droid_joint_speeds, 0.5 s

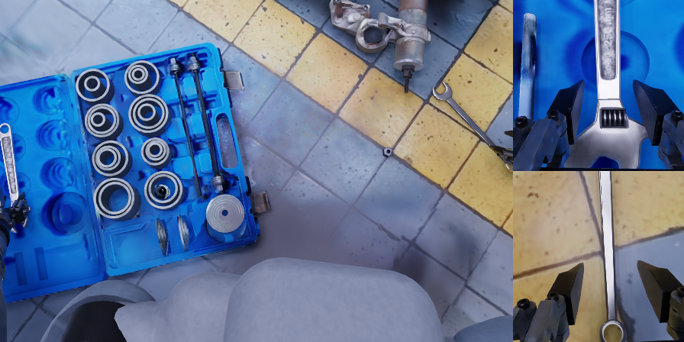R joints -30 34 -40 48 38 3 -40, 452 -457 59, 34 37 -87, 74 -67 0, 49. L joints 106 -52 -48 -74 -46 13 11, 196 620 45, 53 18 -83, 32 -95 0, 41. Camera 98 57 1442, 16 2 -99, 12 -99 0

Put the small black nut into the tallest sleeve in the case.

[0.00, 0.00, 0.00, 0.00, 0.00, 0.00, 0.00, 0.51, 0.43, 0.00, -0.29, -0.66, -0.09, 0.24, -0.14, 0.59]
